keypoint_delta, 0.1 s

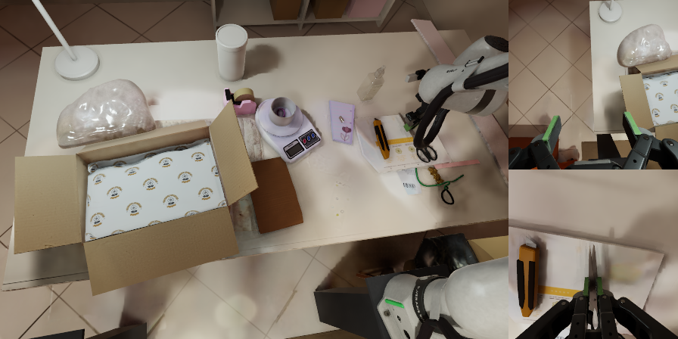R 586 774 502, -2 100 -2, 93 2 36, 13. L -587 397 152, -8 87 48, 99 0 17, 91. Camera 809, 7 92 39, 100 -8 0

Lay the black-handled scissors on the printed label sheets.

R503513503514501510489500501 L500500500504500501496500499
